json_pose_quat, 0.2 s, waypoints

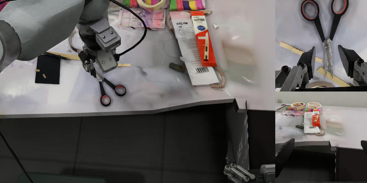R 416 -218 146, 95 13 -28, 13 -99 1, 100. L 618 149 41, -1 0 -100, -61 79 1, 35. Camera 105 7 972, 44 4 -90, 8 -100 0
{"right": {"position": [0.416, -0.218, 0.146], "rotation": [0.035, -0.797, -0.057, -0.600], "gripper": 0.100}, "left": {"position": [0.618, 0.149, 0.041], "rotation": [0.002, 0.321, -0.947, -0.002], "gripper": 0.035}}

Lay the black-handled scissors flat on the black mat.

{"left": {"position": [0.618, 0.150, 0.033], "rotation": [0.002, 0.304, -0.953, -0.001], "gripper": 0.036}}
